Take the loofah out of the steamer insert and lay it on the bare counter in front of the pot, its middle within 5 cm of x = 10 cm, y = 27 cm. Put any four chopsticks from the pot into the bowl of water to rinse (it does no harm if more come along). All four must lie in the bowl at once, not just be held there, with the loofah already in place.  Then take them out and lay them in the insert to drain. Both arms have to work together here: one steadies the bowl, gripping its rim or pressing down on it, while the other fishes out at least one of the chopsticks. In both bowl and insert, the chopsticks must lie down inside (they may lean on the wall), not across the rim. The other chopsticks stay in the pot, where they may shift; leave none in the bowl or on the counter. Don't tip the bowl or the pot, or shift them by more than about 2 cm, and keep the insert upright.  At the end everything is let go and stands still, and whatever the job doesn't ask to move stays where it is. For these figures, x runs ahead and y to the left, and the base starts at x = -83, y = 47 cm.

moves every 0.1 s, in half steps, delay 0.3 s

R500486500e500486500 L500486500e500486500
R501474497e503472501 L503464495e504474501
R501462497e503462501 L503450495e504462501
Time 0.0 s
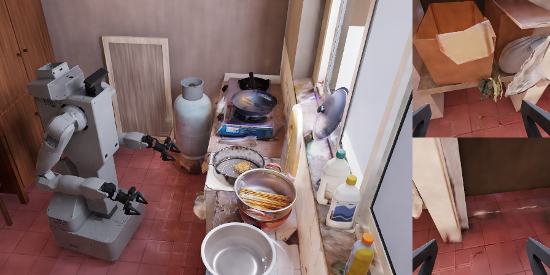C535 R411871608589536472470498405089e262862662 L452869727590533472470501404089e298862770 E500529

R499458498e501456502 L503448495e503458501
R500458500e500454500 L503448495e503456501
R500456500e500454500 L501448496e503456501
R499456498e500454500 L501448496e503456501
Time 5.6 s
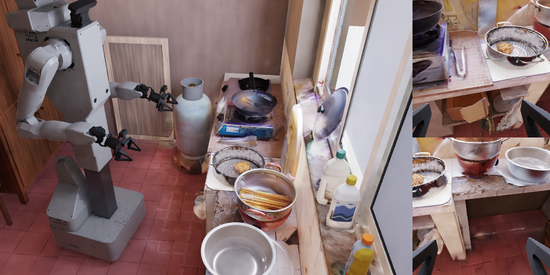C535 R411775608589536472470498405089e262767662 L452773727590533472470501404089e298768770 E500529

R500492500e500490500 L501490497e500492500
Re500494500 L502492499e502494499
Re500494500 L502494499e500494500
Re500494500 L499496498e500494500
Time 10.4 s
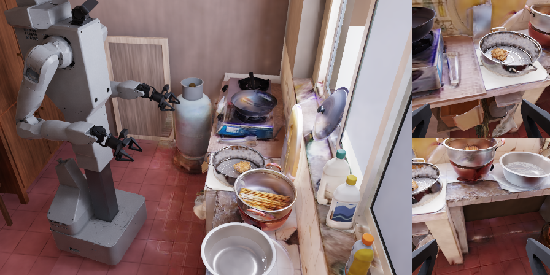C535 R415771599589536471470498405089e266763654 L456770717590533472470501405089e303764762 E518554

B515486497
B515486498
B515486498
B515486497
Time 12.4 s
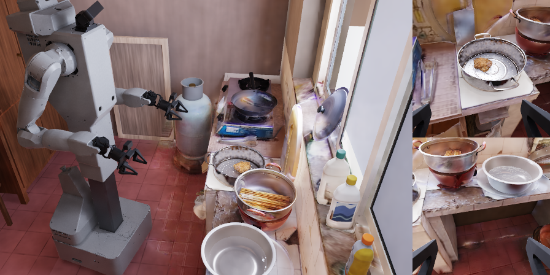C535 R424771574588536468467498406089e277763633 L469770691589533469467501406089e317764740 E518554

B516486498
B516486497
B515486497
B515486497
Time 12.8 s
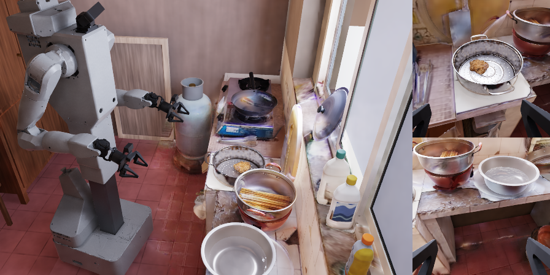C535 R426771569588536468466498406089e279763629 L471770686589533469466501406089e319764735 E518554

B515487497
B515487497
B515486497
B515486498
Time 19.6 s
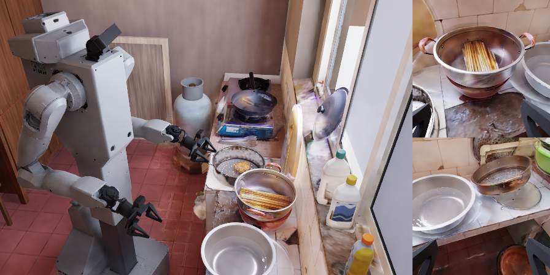C535 R450771482584536459457498410089e310763557 L507770594585533460457501410089e361764658 E518554

B516486497
B516486497
B516486497
B512490498
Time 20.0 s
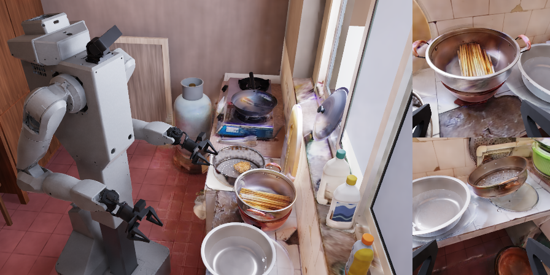C535 R451771477584536459457498410089e311763552 L508770589585533459457501410089e363764654 E518554

B508493499
B504496500
hold
hold
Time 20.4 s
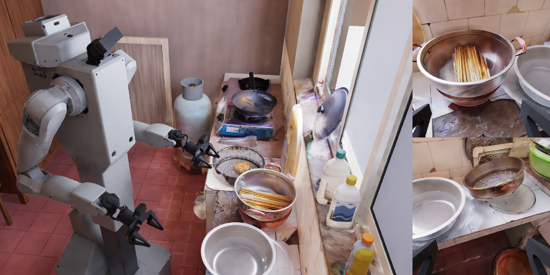C535 R452771472584536459456498410089e313763549 L510770584585533459456501410089e364764650 E518554

hold
L506502511501496504500
L512506522501494506500
L526514548500486514500
L539522567499478520500
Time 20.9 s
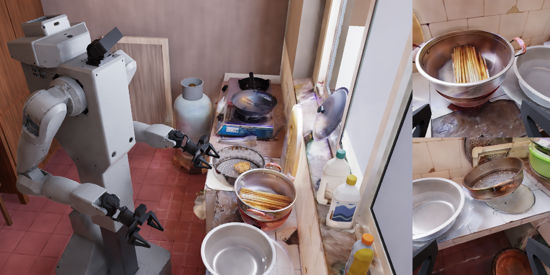C535 R452771472584536459456498410089e313763548 L510770584585535459456501410089e365764649 E518554

L547526579500474524500
L549530577500474526500e545516479
L552530583502472528500e556516483
L552528583502474526500
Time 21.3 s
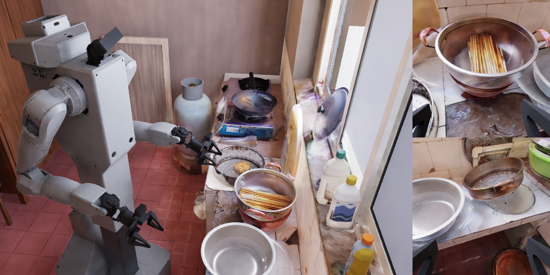C535 R452771472584536459456498410089e313763548 L516775597584546471469497405089e368766645 E518554

L554526586502474524500
L552528581500474526500
L551532575498474527500e588500571
L553528579500476526500
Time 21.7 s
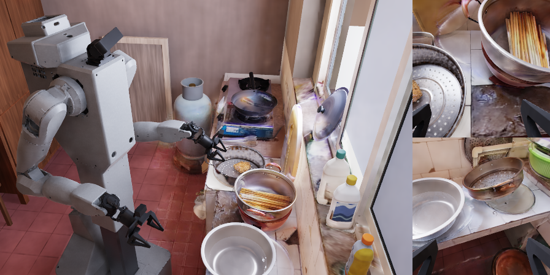C535 R452771472584536459456498410089e313763548 L525782617577563489489496401089e379769642 E518554

L559532604505472530500e615476650
L564542623508468535500e625470636
L569552627506464539500e630470605
L571554624507462541500e633472574
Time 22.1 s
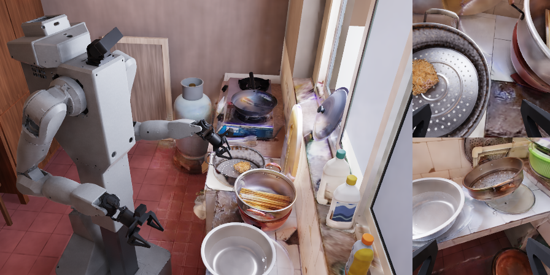C535 R452771472584536459456498410089e313763548 L531789627567574498505492400089e392770649 E518554

L567566613504470536500e618472554
L562572593502480528500e596472543
L543578568501490518500
L527580544498498512500
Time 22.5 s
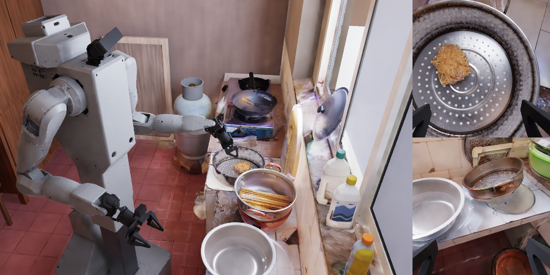C535 R452771472584536459456498410089e313763548 L541801646546588510525498403089e408766662 E518554

L512564524498500511500e531472544
L507542519501498506500e528470548
L509510519
L509492521
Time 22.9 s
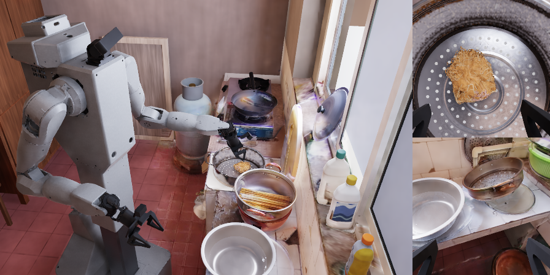C535 R452771472584536459456498410089e313763548 L546818655535593510529499404089e420763669 E518554

L503494508
hold
hold
hold
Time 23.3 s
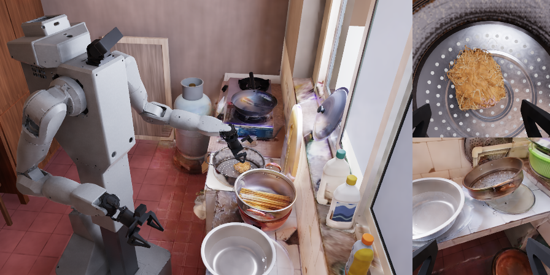C535 R452771472584536459456498410089e313763548 L548819658535593511530500404089e423760674 E518554

L504506501500494500500
L506514501500490500500
L514532498498482500500e522498488
L518546499498474502500e533500476
L517542503498480502500
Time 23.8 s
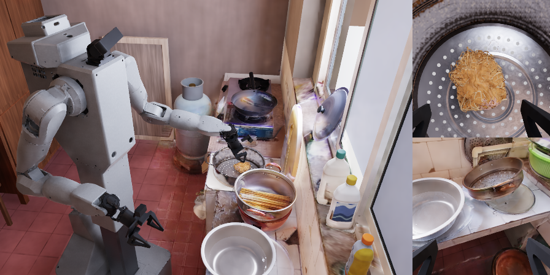C535 R452771472584536459456498410089e313763548 L548820658535593513533500405089e424760672 E518554

L519530505500488498500
L510534500
L506538497
L500538500
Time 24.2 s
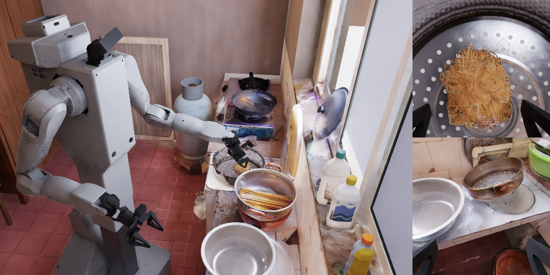C535 R452771472584536459456498410089e313763548 L550830659532593517545500411089e427761669 E518554

L500530502
L504512499500500500461
L504500497500500500461
L504494499500500500475
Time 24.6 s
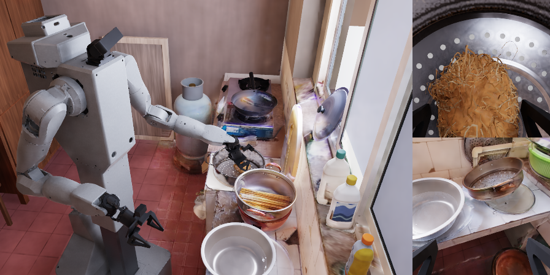C535 R452771472584536459456498410089e313763548 L550838659532593517545500411089e429761667 E518554

L504494497500500500484
L504494497500500500484
L504494497500500498484e503492508
L502480500e500492510
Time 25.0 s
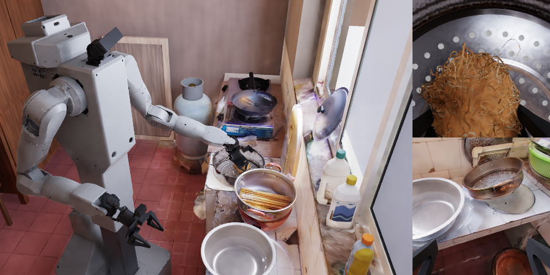C535 R452771472584536459456498410089e313763548 L551839659532593517545500411068e429761667 E518554

L500468502
L501432504500504498490
L500404502501512496490
L499392506505522491490
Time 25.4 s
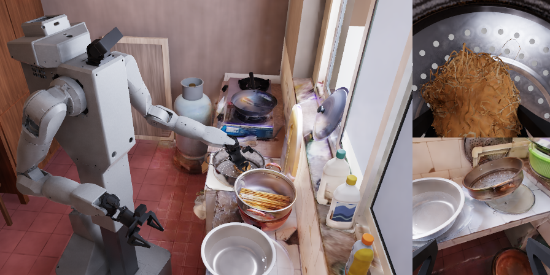C535 R452771472584536459456498410089e313763548 L551837657532593517546500411068e429761668 E518554

L497394509506528489490
L495424509505522491490e491452584
L493452509505514495490e502452575
L499472508504508497490
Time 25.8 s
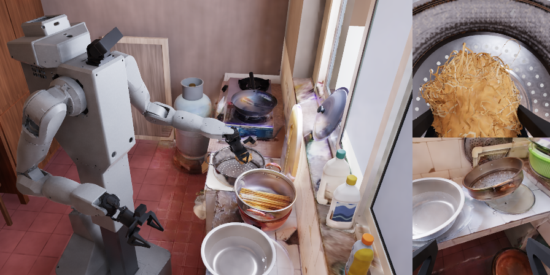C535 R452771472584536459456498410089e313763548 L552817657540591514534499406068e427758676 E518554

L500488510
L496500503
L494502501
L496500501
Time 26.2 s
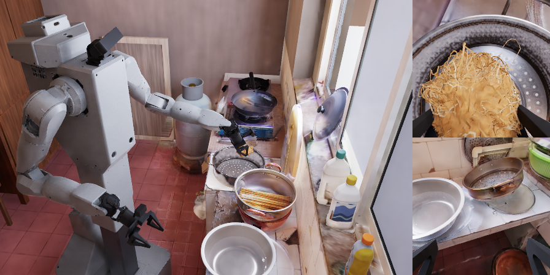C535 R452771472584536459456498410089e313763548 L553809658543589513527500404068e426752686 E518554

hold
hold
hold
hold
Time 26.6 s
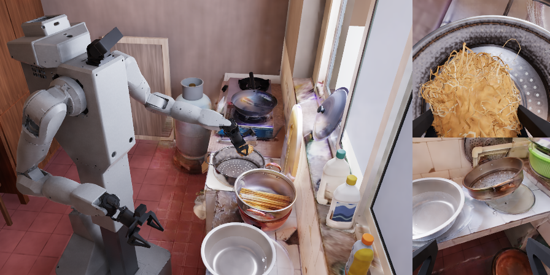C535 R452771472584536459456498410089e313763548 L552810658543589513527500404068e426752686 E518554

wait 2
L494498489500502500490
L488498478500504498490
L474498450501512496490e489486520
L462498425501516494490e485484523
L453498412501522494490
L456492414501520492490
L457490410501522492490
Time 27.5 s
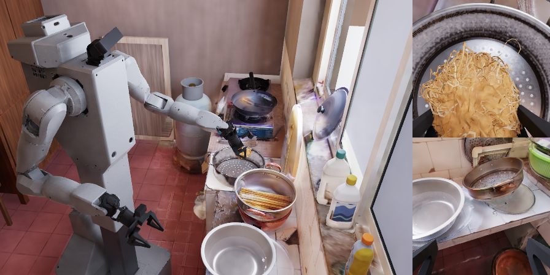C535 R452771472584536459456498410089e313763548 L546812648545589509520500402068e424752687 E518554

L454494404499522492490
L452496404499522492490
L452494404499520492490
L452494402499520494490
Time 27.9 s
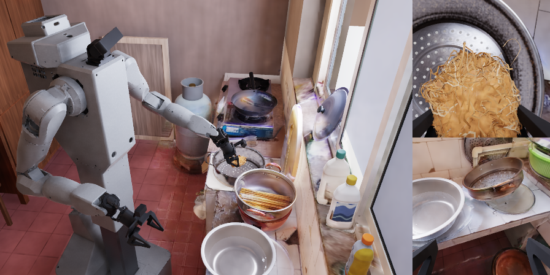C535 R452771472584536459456498410089e313763548 L538811630551586502505499400067e421752688 E518554

L454494402499522492490
L456492402499522492490
L462486403498520490490e484522464
L468492400498522490490e487524459
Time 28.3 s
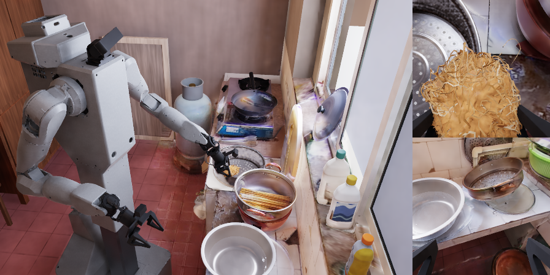C535 R452771472584536459456498410089e313763548 L526813611554584495490500400067e418754686 E518554

L463504395496524490490
L474530403499518494490
L499546419501508496490
L527562439e508534424
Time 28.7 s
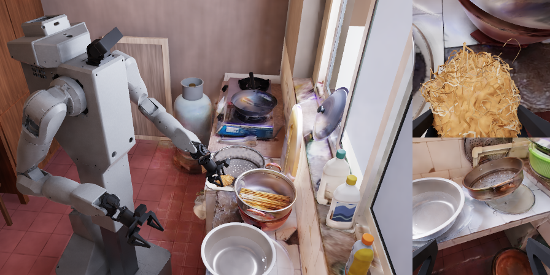C535 R452771472584536459456498410089e313763548 L517814590557581484473500404067e416758680 E518554

L534570446e508530422
L526566463
L522552474
L522534488
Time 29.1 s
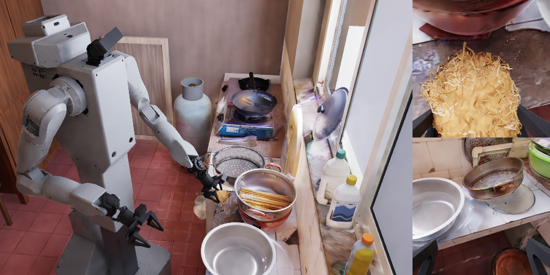C535 R452771472584536459456498410089e313763548 L518827578558580482470501405067e418763670 E518554

L525520494
L517504495
L512494496
L505492495498500498524
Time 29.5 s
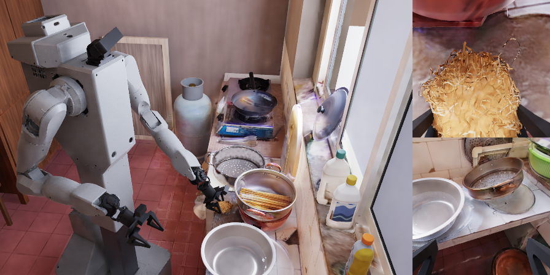C535 R452771472584536459456498410089e313763548 L520838576557580483470501405067e419765663 E518554

L505492495498500498524
L504492497500500498518
L504494497
L504494497
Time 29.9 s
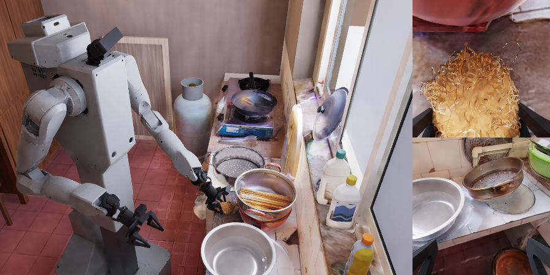C535 R452771472584536459456498410089e313763548 L521838575558580483470501405087e420765663 E518554

L502494498
L502496500
hold
L500496500
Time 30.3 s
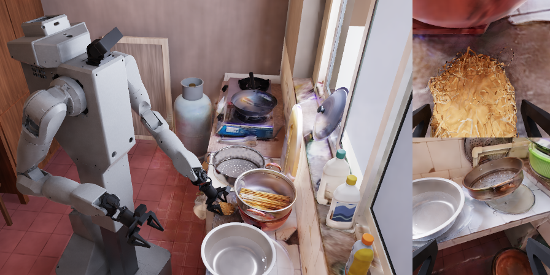C535 R452771472584536459456498410089e313763548 L522838575558580483470501405089e420765662 E518554

L500496500
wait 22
L492486503
L487474506
L468446515
L452432528
L452416532500502502460
L458406529500502502460e451488534
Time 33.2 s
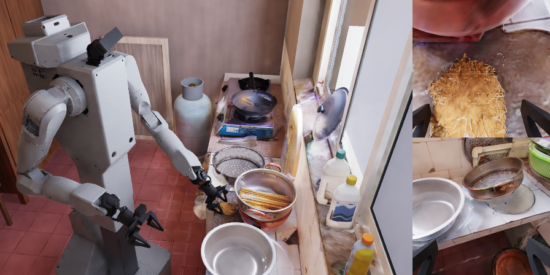C535 R452771472584536459456498410089e313763548 L520831574559578482470500404089e418765665 E518554

L481394521500500500460e460494517
L494394513500500498477
L501396496496502499493
L516390497
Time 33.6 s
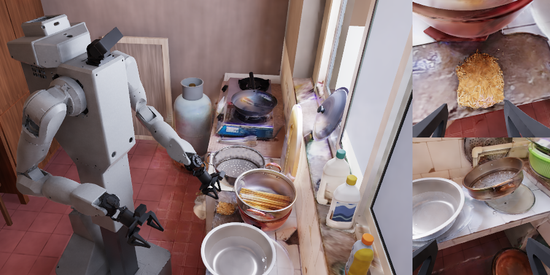C535 R452771472584536459456498410089e313763548 L515812582560578484471502404039e412763672 E518554

L549404492499500496500
L569420475497500494500
L595442458495500493500
L604470457497500494500
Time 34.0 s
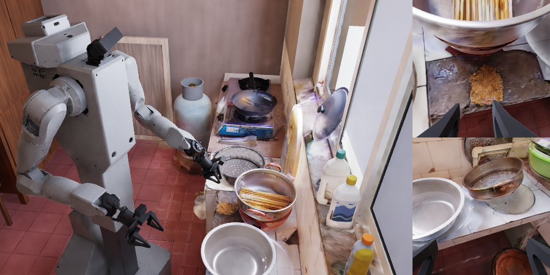C535 R452771472584536459456498410089e313763548 L518793582561578483471502404032e414763670 E518554

L611486458
L608488454497500496500
L610492454497498494500
L608496456499498492500e592474457
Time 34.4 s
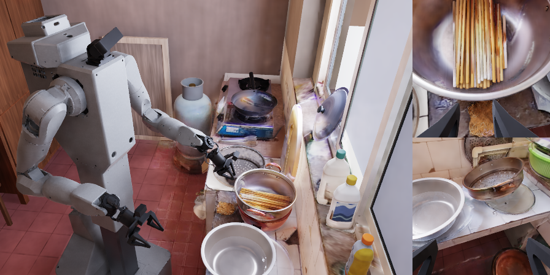C535 R452771472584536459456498410089e313763548 L537787574563575481470500404032e427764661 E518554

L595518462499500494500e582472467
L586536468499500494500
L564552494
L534562497
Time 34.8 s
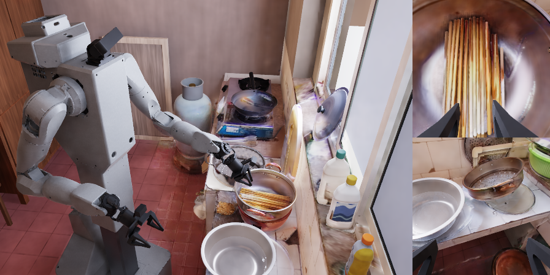C535 R452771472584536459456498410089e313763548 L555789563565573478469499405032e442762652 E518554

L510552496
L503530495
L506514497e511490504
L508508497e513488506
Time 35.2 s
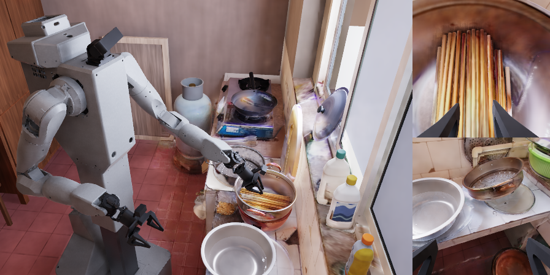C535 R452771472584536459456498410089e313763548 L564801563567572480471501404032e449759648 E518554

L510504496
L510504500
L507502503
L504498501
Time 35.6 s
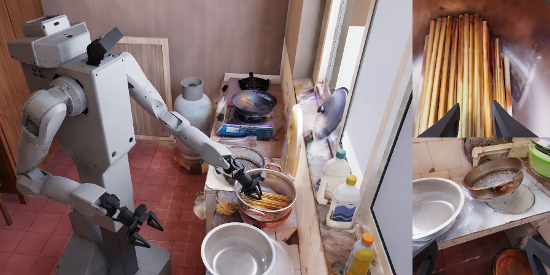C535 R452771472584536459456498410089e313763548 L564804561567572479470500405032e450759648 E518554

L502496500
L502496500
L502496500
L502496500
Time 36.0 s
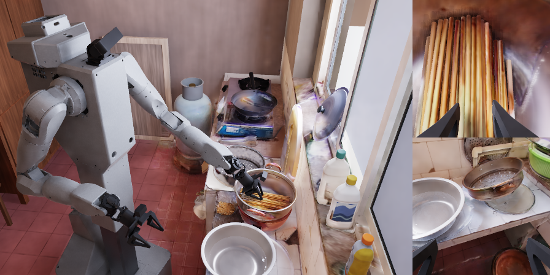C535 R452771472584536459456498410089e313763548 L566805562567572480471500404032e451759648 E518554

L502494500
L502496500
L502496502
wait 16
L500500500
L502500502
L505502503
L507502503
L506502501
L506502499
L504502499
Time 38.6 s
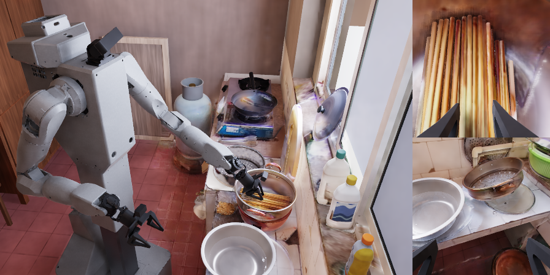C535 R452771472584536459456498410089e313763548 L566806562567572480471500404032e451759648 E518554

L504502499
L504504497
L504506497
L503504495
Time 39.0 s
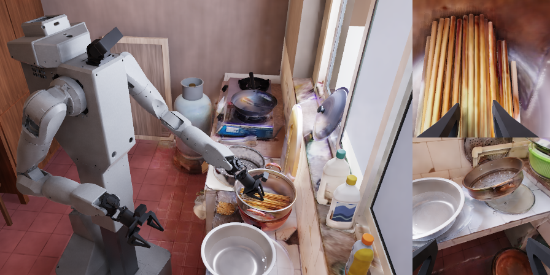C535 R452771472584536459456498410089e313763548 L567807563567572480471500404032e451758647 E518554

L503502495
L503502495e507492503
L504504497
L504504497
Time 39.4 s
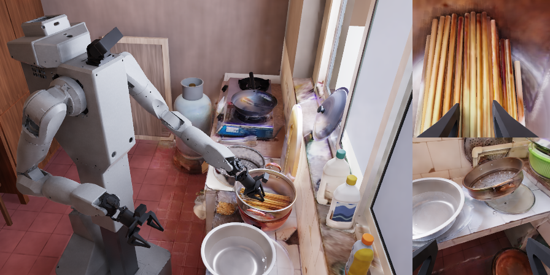C535 R452771472584536459456498410089e313763548 L568809563567572480471500404032e452758647 E518554

L504504501
L506502499
L504504499
L502508500
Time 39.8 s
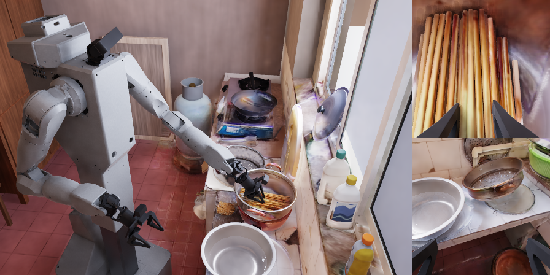C535 R452771472584536459456498410089e313763548 L568810562567572480471500404032e453758646 E518554

L500510498
L500510498
L500512502
L500514502
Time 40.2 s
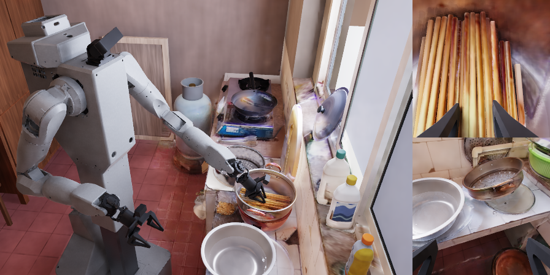C535 R452771472584536459456498410089e313763548 L570810562567571479471499404032e454757646 E518554

L500500500
L500500500500500500500
hold
hold
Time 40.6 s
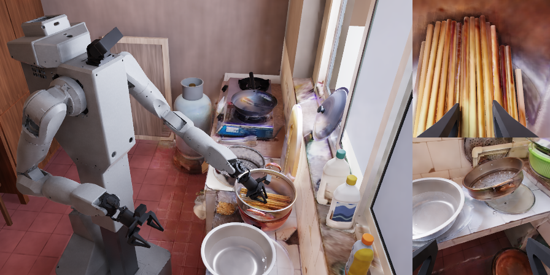C535 R452771472584536459456498410089e313763548 L571810562568570479471499404032e454757646 E518554

L498502500500500500495
L498502500500500500495
L498502500500500500492
L498502500500500502492
L496502501500500502492
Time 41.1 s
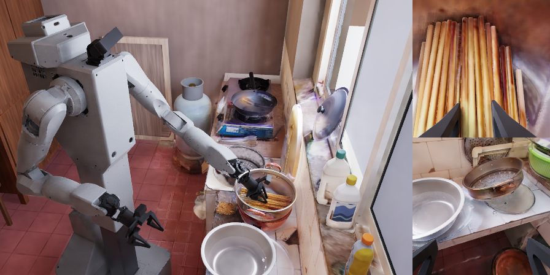C535 R452771472584536459456498410089e313763548 L571810562568570479471499404029e454757645 E518554

L498502500500500500492
L498500500500500500495
L498500500500500502495
L498494500500500502506
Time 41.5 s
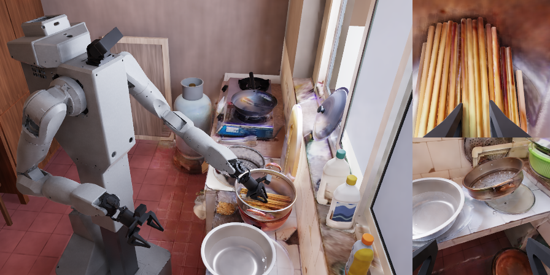C535 R452771472584536459456498410089e313763548 L571810562568570479471500404025e454757645 E518554

L500482500
L500460500
L498442498
L499410496
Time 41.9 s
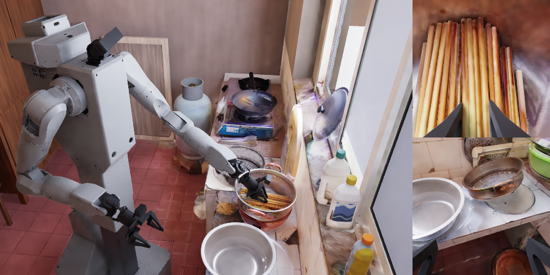C535 R452771472584536459456498410089e313763548 L571810562568571479471500404025e454757646 E518554

L504388501
L506384501
L504392499
L501422496
